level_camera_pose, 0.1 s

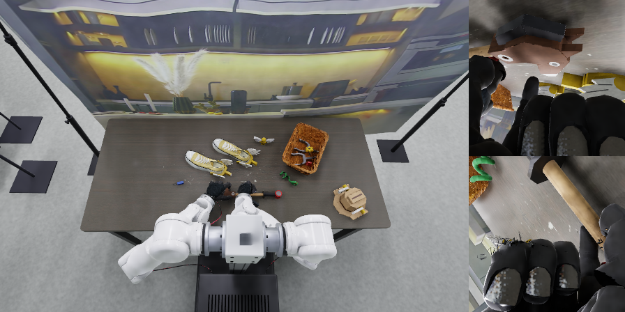R 98 1332 468, 19 98 -1, -3 -1 -100, 11, tips 12 -146 198, 10 -158 188, 2 -128 109, 15 -127 98, 24 -125 89. L -13 1293 465, 74 67 -3, -3 7 100, 39, tips -21 135 194, -11 178 190, -18 123 105, -6 123 92, 0 126 80. Camera 1347, 1 88 47, 100 -2 0
R524833367519598499497499400011t500500500i500500500m500500500r500500500l500500500 L497823366574567497497507600039t500500500i500500500m500500500r500500500l500500500

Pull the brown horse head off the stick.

R524833367519598499497499400000t499499500 L500826366574567497497507600042
